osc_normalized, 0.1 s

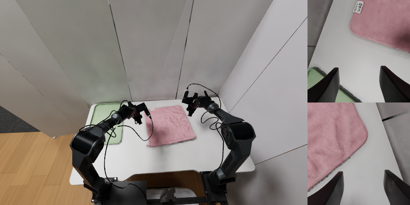R 456 -246 164, 51 9 -86, 81 -38 45, 50. L 415 120 162, 51 -16 -84, -80 -44 -40, 50. Camera -88 29 911, 62 -2 -79, -5 -100 -1

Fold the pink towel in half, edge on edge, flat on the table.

[0.058, 0.023, -0.047, -0.038, 0.018, 0.060, 0.00, 0.059, -0.043, -0.046, 0.038, 0.008, -0.032, -0.01]
